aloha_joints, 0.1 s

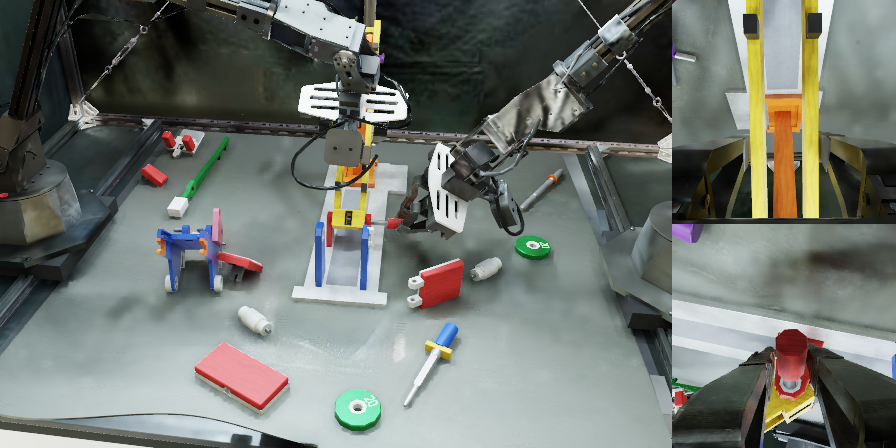R joints -2 3 47 -63 15 -128, 59 -83 49, 23 51 -83, -96 0 -27, 15. L joints 3 27 -11 33 76 84, 146 -3 137, 50 2 -87, -1 100 2, 47. Camera -745 -87 587, 82 11 -56, 13 -99 0
[0.057, 0.469, -0.186, 0.574, 1.330, 1.459, 0.71, -0.031, 0.057, 0.827, -1.095, 0.262, -2.233, 0.23]

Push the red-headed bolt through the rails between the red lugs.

[0.057, 0.469, -0.186, 0.574, 1.330, 1.459, 0.06, -0.030, 0.064, 0.814, -1.088, 0.262, -2.250, 0.12]
